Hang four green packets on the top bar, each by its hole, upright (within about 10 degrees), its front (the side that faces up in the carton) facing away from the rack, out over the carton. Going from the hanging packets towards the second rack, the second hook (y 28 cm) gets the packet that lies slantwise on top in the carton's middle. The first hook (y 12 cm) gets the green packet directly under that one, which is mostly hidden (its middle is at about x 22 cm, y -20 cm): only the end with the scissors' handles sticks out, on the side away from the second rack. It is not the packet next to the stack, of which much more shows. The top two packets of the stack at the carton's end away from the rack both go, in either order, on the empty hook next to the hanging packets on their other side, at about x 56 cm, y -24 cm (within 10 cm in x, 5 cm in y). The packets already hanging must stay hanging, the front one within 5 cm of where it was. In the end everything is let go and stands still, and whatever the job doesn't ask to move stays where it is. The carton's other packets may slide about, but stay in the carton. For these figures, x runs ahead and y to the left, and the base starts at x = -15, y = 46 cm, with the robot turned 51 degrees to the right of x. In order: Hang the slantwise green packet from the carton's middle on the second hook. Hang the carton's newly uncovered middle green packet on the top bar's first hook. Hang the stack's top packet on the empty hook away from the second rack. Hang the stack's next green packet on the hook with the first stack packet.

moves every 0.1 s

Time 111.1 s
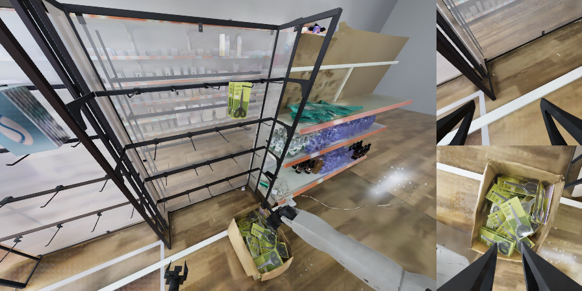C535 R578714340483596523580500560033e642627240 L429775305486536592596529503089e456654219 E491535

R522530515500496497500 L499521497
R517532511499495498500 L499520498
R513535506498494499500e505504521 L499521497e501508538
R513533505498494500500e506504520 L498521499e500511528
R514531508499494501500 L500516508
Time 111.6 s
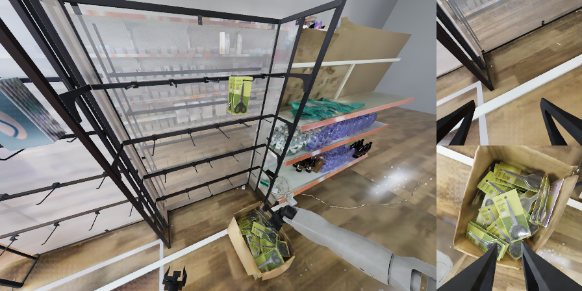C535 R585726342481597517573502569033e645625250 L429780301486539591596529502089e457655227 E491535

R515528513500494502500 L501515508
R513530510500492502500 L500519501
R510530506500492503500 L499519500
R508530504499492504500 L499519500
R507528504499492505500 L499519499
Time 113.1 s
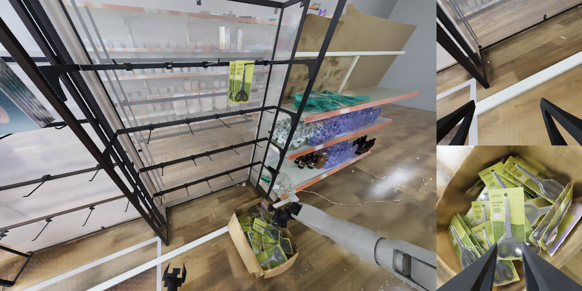C535 R593733347458591507547515587033e647621260 L430779303485537592596529504089e459655228 E491535

R501510501500497502500 L499509498
R501506502 L500506498
R500502502 L501504499
L501503498
L500502500
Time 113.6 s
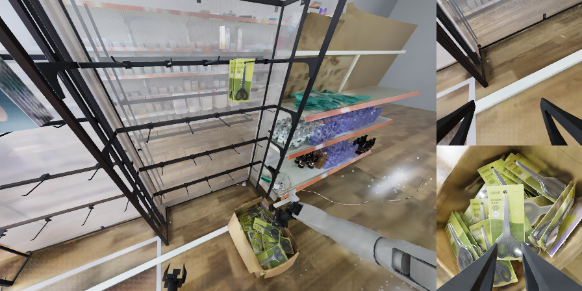C535 R594733347458590506545515588033e647621260 L430778303485536592596529504089e459655227 E491535

L500502500
L500503500
L500503499
R500502500
R500502500
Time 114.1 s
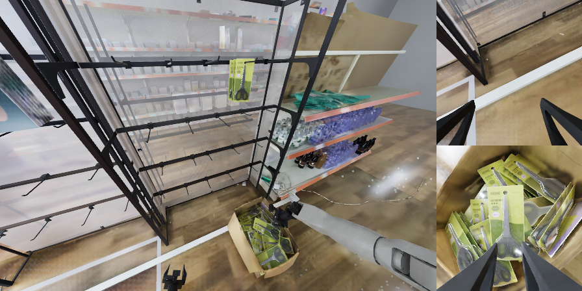C535 R594733347458590506545515588033e647621260 L430779301485538591596529503089e459655227 E491535

R500502500 L500500502
hold
R500502500
hold
L500503499e500501504
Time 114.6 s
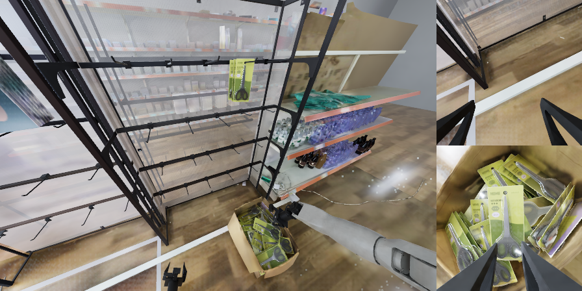C535 R594733347458590506545515588033e647621260 L430778304486536592596529504089e459655227 E491535

R500502499 L500504496e500501504
L502503499
L503502501
R500502500 L501502501
R500502499
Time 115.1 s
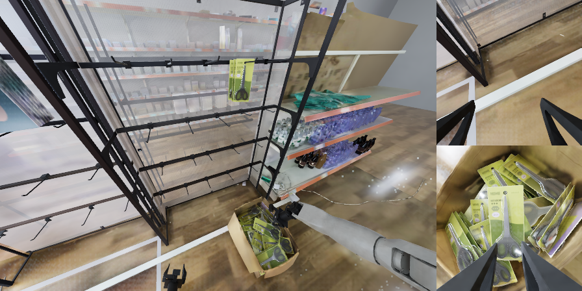C535 R594733347457590506545515588033e647621260 L430779302485537592596529503089e459655227 E491535

R500502500
R500502500
R500502500
L500501502
R500502500
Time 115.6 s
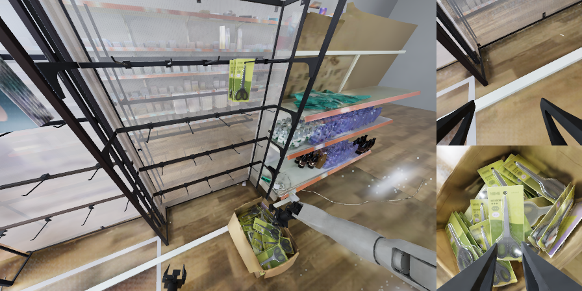C535 R594733347457590506545515588033e647621260 L430779302486537592596529503089e459655228 E491535

Le499503496
Le499503495
L500502499e500503495
L499502499e499503495
R499504500 L499503498
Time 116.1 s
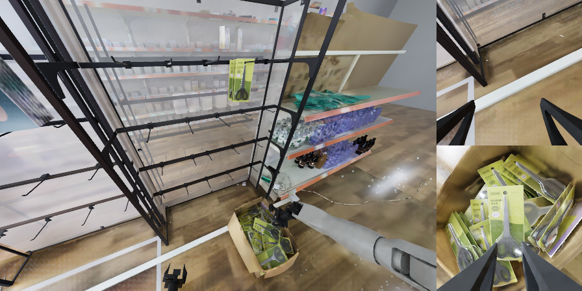C535 R594733347458590506545515588033e647621260 L431779302486537592596528503089e459655228 E491535

R497507500500499500500 L499502500
R495509500
R494509500499499500500
R495507501
R495506502
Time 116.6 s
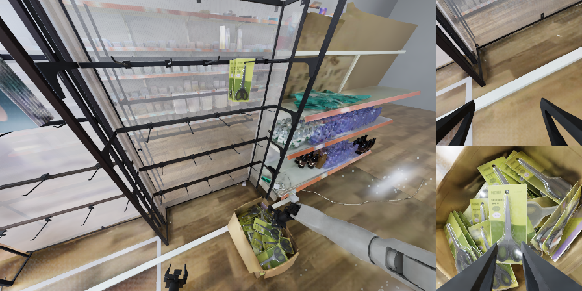C535 R592736347458591504544516588033e645623261 L432779302486537592596528503089e460655228 E491535

R495506502501499499500
R495508501
R494509501
R496507502
R496507502500499499500
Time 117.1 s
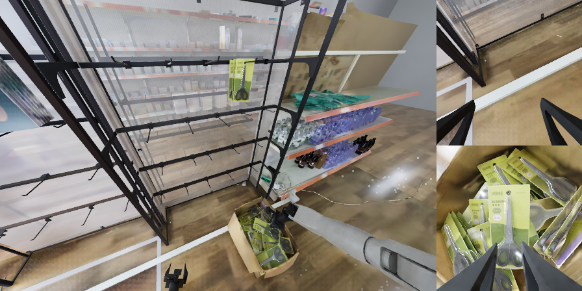C535 R591739346459591504543516589033e642624262 L432779302486537592596528503089e460655228 E491535

R496507502 L500502499
R495507502
R494508502
R496508501
R495507501500499500500 L500502499
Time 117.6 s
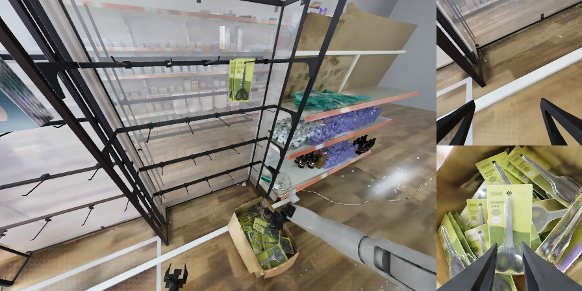C535 R589742346459591503542516589033e640626263 L432779302486537592596528503089e460655228 E491535

R496507501
R495508502 L500502500
R495508502500499499500 L500502500
R495507501 L500502500
R495506502
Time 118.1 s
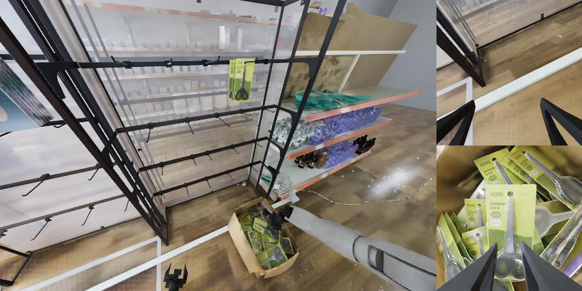C535 R587745346460592503541515590033e637628264 L432779302486537592596528503089e460655228 E491535

R495507502
R496508502
R495509501500499499500
R495507501
R494506502
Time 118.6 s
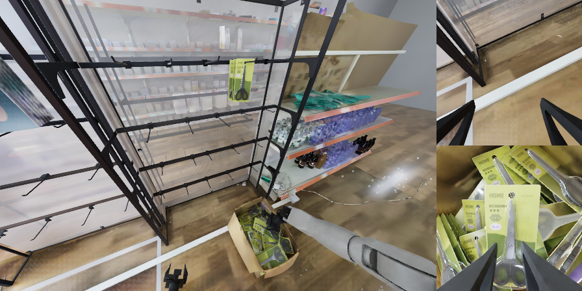C535 R586748346461592502540515590033e634629265 L432779302486537592596528503089e460655228 E491535

R495507502
R496509501
R495509501500499499500
R495507502
R495505503
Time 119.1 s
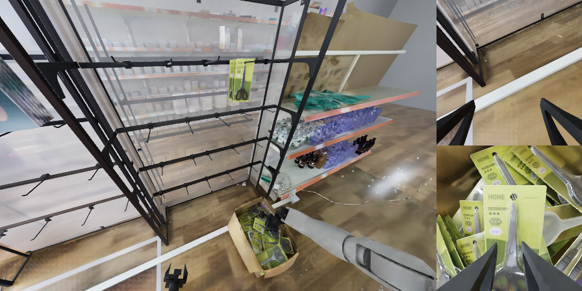C535 R584751346462592501539515591033e632631266 L432779302486537592596528503089e460655228 E491535

R496506503
R497507502
R496508501
R496508501
R496508502
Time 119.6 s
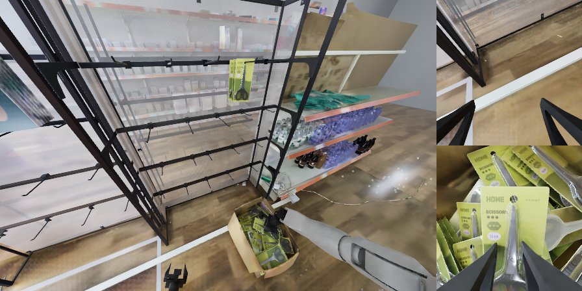C535 R583753346462592501540515591033e629632266 L432779302486537592596528503089e460655228 E491535

R496508502
R500500500
R500500500
R501502499
R500503498
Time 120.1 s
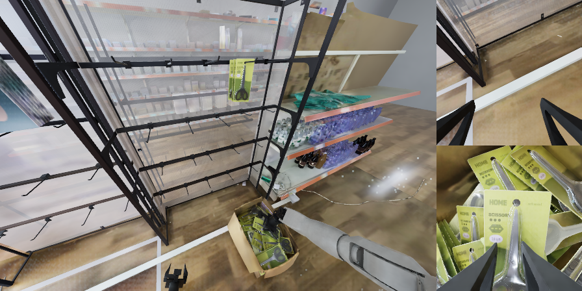C535 R582753347461592502539515591033e628633267 L432779302486537592596528503089e460655228 E491535

R500505498
R500506499
R500505499499500500467
R500504499499500500466
R499504499500500500481
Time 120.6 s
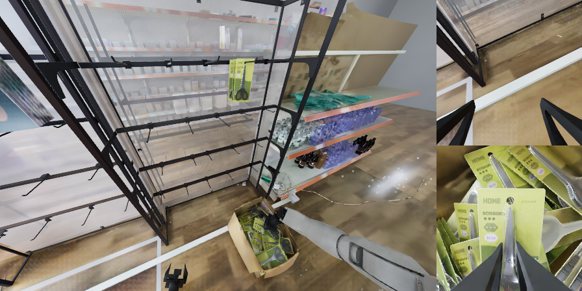C535 R583754347461592502540515591018e628632267 L432779302486537592596528503089e460655228 E491535

R498504498500500500483
R498503498500500500483
R498503499500500500483
R498482499
R498460499
R499446500
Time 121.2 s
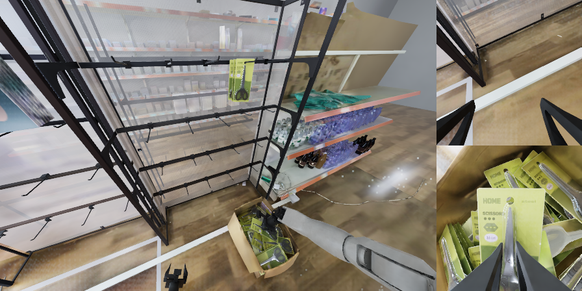C535 R577748344460592500537516591018e632631266 L432779302486537592596528503089e460655228 E491535

R514445505
R516446505
R510447503
R505447500
R505447500e524479491
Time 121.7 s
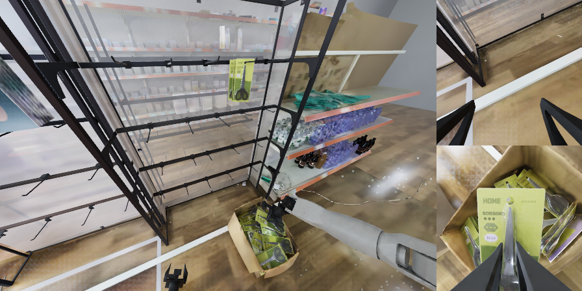C535 R581718346462592501539515591018e649617263 L432779302486537592596528503089e460655228 E491535

R505467501e514489493
R505491499
R505505496
R504504497
R502501501
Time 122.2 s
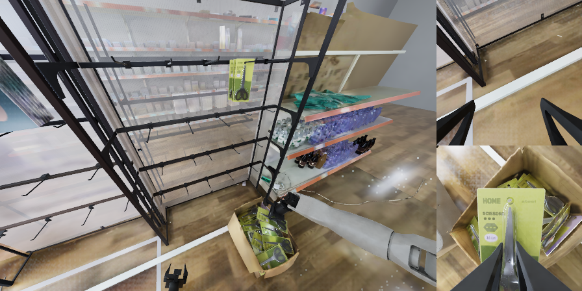C535 R583712346461592501539515591018e652614261 L432779302486537592596528503089e460655228 E491535

R502500501
hold
hold
hold
hold
hold
L500502499
hold
R499502500
R500502500
hold
hold
R500502500
R500502500
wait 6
R495484498502499502490
R491465496504497504490
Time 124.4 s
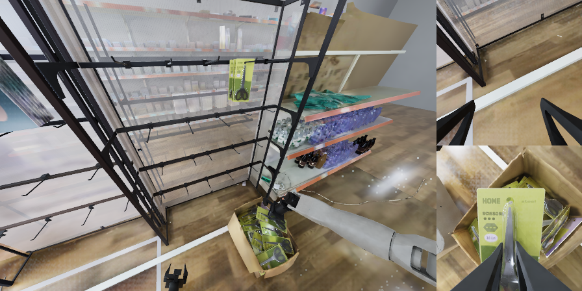C535 R580708345459591502537515592018e653613260 L432779302486537592596528503089e460655228 E491535

R489455495505497504490
R494456497506498502490
R490458496506498503490
R486459493504497504490
R485460493504498503490
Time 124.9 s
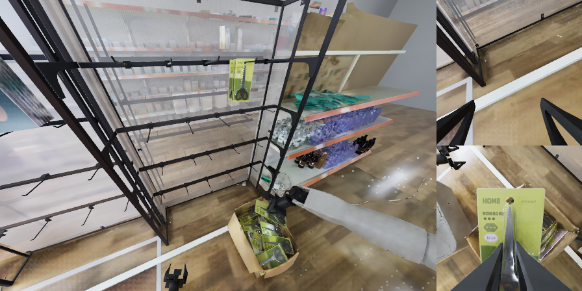C535 R573685344453588508533509594018e662603257 L432779302486537592596528503089e460655228 E491535

R484459496505499503490
R483459497505498503490
R483461496504498503490
R481460497504499503490
R481459499505499503490
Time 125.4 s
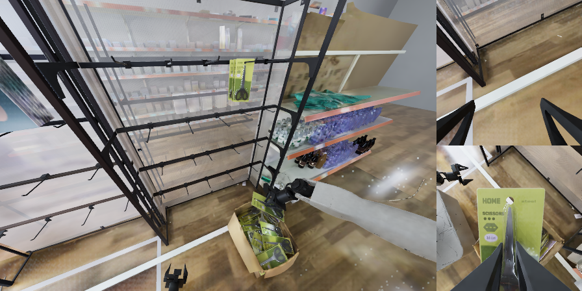C535 R564664343447584514531503595018e665597257 L432779302486537592596528503089e460655228 E491535

R480460499505499503490
R479460499505500502490
R478459500505500503490
R476457501505500504490
R477459501505500503490
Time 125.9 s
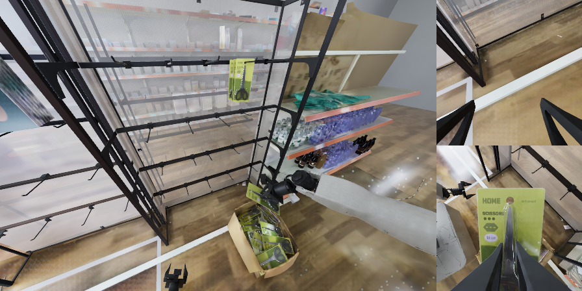C535 R554643342443580521531497595018e666595259 L432779302486537592596528503089e460655228 E491535

R476459501505500503490
R474459502505500504490
R472459502505500504490
R472459502505500504490
R472458502505500504490e491503519
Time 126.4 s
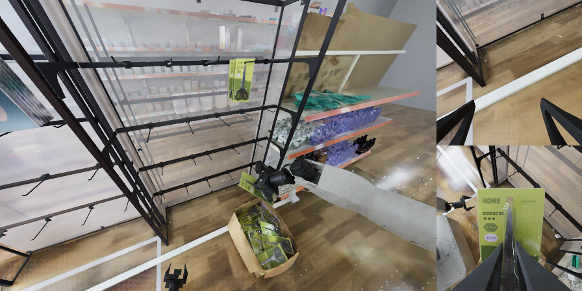C535 R543623343439574528532492594018e662597264 L432779302486537592596528503089e460655228 E491535

R472458503506501504490e490501522
R473455504506501504490
R472455504506501505490
R470457505506501505490
R471456504506501504490e494475534
